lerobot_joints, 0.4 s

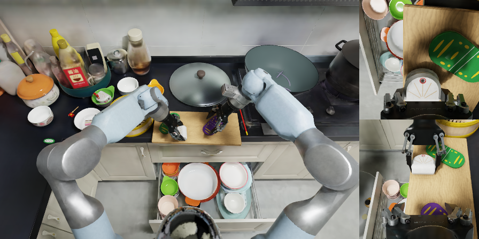R joints -98 -63 64 72 80 -11 -75, 534 -111 89, -3 47 -88, 100 5 0, 82. L joints 97 76 -60 -80 83 -14 -58, 528 -2 31, 2 -50 -87, 100 3 0, 66. Camera 2 18 891, 58 0 -82, 0 -100 0
{"right_j1.pos": -97.8, "right_j2.pos": -62.7, "right_j3.pos": 63.9, "right_j4.pos": 71.8, "right_j5.pos": 79.9, "right_j6.pos": -10.6, "right_j7.pos": -74.9, "right_grip.pos": 79, "left_j1.pos": 97.3, "left_j2.pos": 75.6, "left_j3.pos": -59.7, "left_j4.pos": -79.5, "left_j5.pos": 82.7, "left_j6.pos": -13.5, "left_j7.pos": -58.5, "left_grip.pos": 64}

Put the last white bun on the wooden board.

{"right_j1.pos": -97.8, "right_j2.pos": -62.7, "right_j3.pos": 63.9, "right_j4.pos": 71.8, "right_j5.pos": 79.9, "right_j6.pos": -10.6, "right_j7.pos": -74.9, "right_grip.pos": 80, "left_j1.pos": 98.1, "left_j2.pos": 74.5, "left_j3.pos": -61.3, "left_j4.pos": -79.8, "left_j5.pos": 83.7, "left_j6.pos": -14.4, "left_j7.pos": -57.8, "left_grip.pos": 80}
